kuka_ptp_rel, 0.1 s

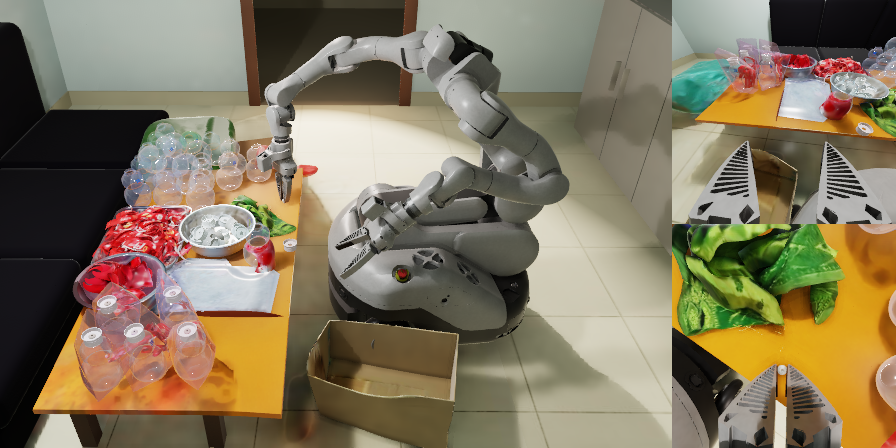R joints 27 -52 -99 -82 90 -70 -6, 484 -303 313, 0 -1 -100, 50 -86 1, 15. L joints 107 -1 -12 -168 -6 62 -8, 334 268 450, 75 0 -66, 0 -100 0, 118. Camera 482 1571 1470, -8 -82 -56, -99 10 0

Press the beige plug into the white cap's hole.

R: PTP_REL {A1 0.01, A2 -0.07, A3 -0.01, A4 -0.02, A5 -0.06, A6 0.01, A7 0.24}
R: GRIP(7.6)
